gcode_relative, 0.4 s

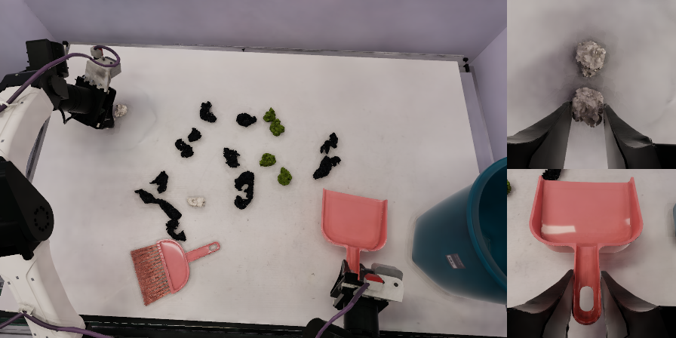R 190 -198 86, 92 -15 -37, -16 -99 0, 25. L 526 389 31, 41 -19 -89, -42 -91 0, 31. Camera 147 2 763, 34 1 -94, 4 -100 1

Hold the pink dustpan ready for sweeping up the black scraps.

T1 G91 G1 X-0.9 Y0.7 Z-1.1 A0.1 B0.5 C0.2 S0.0
T2 G91 G1 X0.0 Y-0.5 Z0.6 A0.1 B0.0 C-0.2 S55.6
